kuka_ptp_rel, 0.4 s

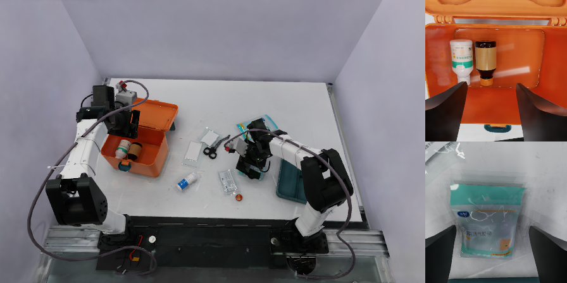R joints 25 99 60 -37 -15 -47, 287 -157 23, 10 32 -94, 96 -29 1, 81. L joints 5 86 78 -51 9 14, 346 318 178, 52 -10 -85, -19 -98 0, 56. Camera -165 0 978, 51 1 -86, 2 -100 0

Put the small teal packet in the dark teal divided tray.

R: PTP_REL {A1 0.05, A2 -0.02, A3 0.06, A4 0.08, A5 -0.03, A6 0.03}
R: GRIP(81.7)
L: PTP_REL {A1 0.00, A2 0.00, A3 0.00, A4 0.09, A5 0.00, A6 0.00}
L: GRIP(55.8)
